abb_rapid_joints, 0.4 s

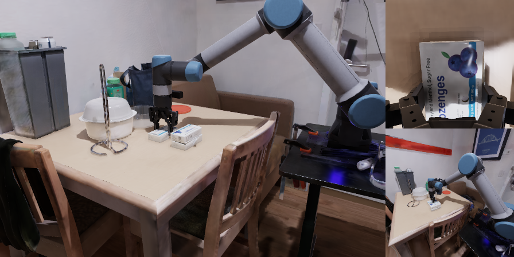R joints -169 -46 80 -123 -89 107, 683 270 27, 0 1 -100, -99 10 0, 60. Camera 45 1229 446, 44 -83 -34, -89 -46 0
MoveAbsJ [-169.2,-46.5,79.6,-123.3,-89.2,106.7], vmax, fine, tool0;
g_MoveTo 60.0;

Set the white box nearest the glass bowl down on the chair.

MoveAbsJ [-169.1,-46.6,79.8,-123.3,-89.2,106.7], vmax, fine, tool0;
g_MoveTo 84.9;
